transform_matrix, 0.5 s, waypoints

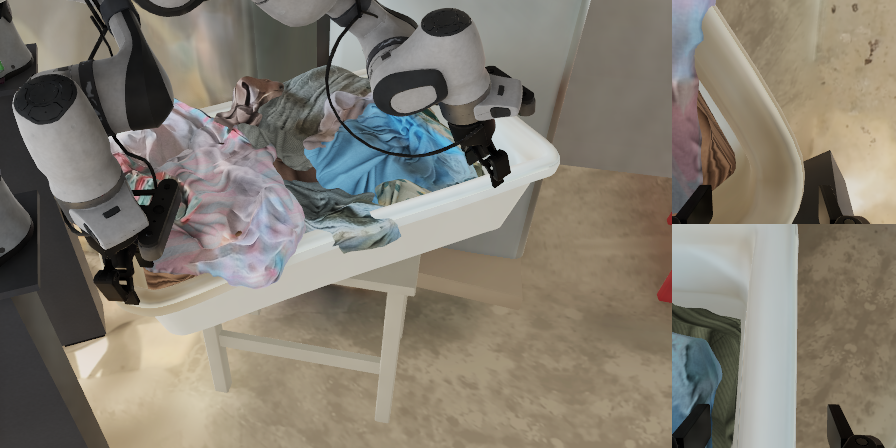R 846 -354 257, 42 6 -90, 9 -100 -3, 73. L 201 -395 235, 11 10 -99, -44 -89 -13, 68. Camera 250 -1094 901, 28 70 -65, 93 -36 1
right matrix: 0.902 0.091 0.422 0.846 0.072 -0.995 0.062 -0.354 0.425 -0.026 -0.905 0.257; gripper: 0.073
left matrix: 0.892 -0.441 0.105 0.201 -0.450 -0.888 0.097 -0.395 0.050 -0.134 -0.990 0.235; gripper: 0.068

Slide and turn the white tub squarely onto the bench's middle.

right matrix: 0.903 0.091 0.420 0.846 0.072 -0.996 0.062 -0.354 0.424 -0.026 -0.905 0.257
left matrix: 0.892 -0.441 0.100 0.202 -0.450 -0.887 0.100 -0.393 0.045 -0.134 -0.990 0.230; gripper: 0.067
